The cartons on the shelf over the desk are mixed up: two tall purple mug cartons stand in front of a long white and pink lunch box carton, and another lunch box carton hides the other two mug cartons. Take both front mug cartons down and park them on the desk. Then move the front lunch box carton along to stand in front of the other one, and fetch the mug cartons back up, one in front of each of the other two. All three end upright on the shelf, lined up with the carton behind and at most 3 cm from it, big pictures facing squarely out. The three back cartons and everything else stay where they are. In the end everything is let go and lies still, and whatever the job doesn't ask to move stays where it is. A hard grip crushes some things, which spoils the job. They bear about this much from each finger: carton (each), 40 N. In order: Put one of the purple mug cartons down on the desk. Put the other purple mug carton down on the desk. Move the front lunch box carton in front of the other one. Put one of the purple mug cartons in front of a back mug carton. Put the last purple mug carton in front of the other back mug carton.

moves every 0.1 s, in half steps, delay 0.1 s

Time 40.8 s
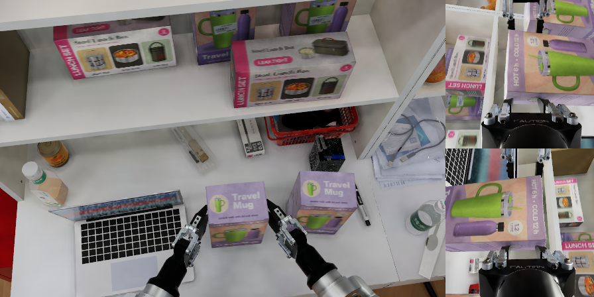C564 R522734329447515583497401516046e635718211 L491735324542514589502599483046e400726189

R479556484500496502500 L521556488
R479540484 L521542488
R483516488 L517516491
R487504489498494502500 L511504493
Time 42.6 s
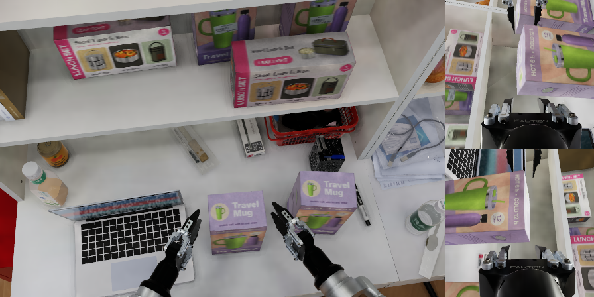C564 R527731329447517583498402519046e638713210 L486731324541517589503598480046e397723189

R528354519506508499500 L507352513
R551368535506512499500 L515368533
R574384553504518496500e511482515 L526384548
R589408566504522496500e503494512 L537408559
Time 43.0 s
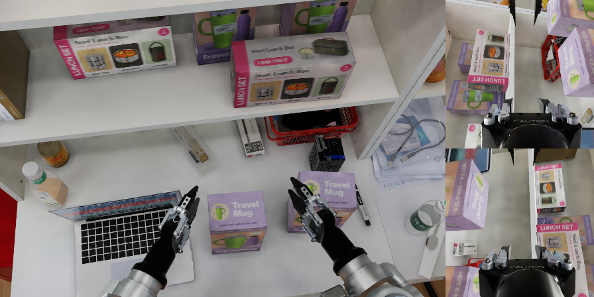C564 R536709334454518587498402519046e643706214 L487709328541516590503598481046e397724200

R600418573506524497500 L542426566502504498500
R606434576502524496500 L544438572
R606434578502524496500e499498530 L540440574502504498500
R592442568502522496500e495506532 L537448563
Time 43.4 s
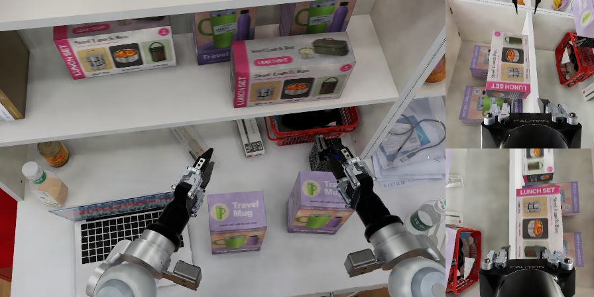C564 R558693351471518594498402518046e644703219 L497692344544515589504598482046e405728226

R581448559502518498500 L531458557500502500500
R558462543502512498500 L525468540
R543470532502510498500 L515476529
R521486516e491514513 L509490515
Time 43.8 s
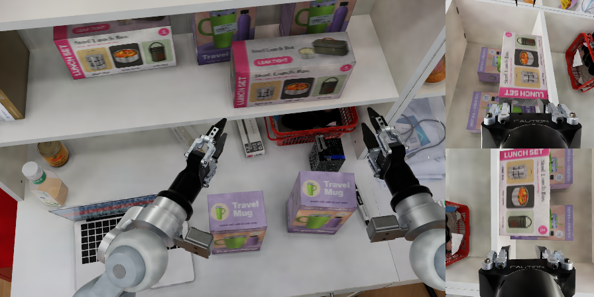C564 R570685360481517597498401517046e643703223 L501686352545515588503598482046e410727239

R506496505e492516505 L504496504
hold
hold
hold
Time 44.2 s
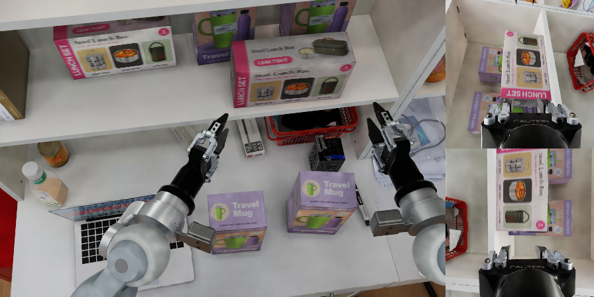C564 R572684361482517597498401517046e642705226 L502685353545515588503598482046e412727242

hold
R494500522500496500500 L504500522
R490500545500492500500 L504500545500498500500
R489504577500490502500 L499500576500494502500
R485502597500486504500e465528575 L498500596500492502500
R489504601498486504500 L495502602500490500500
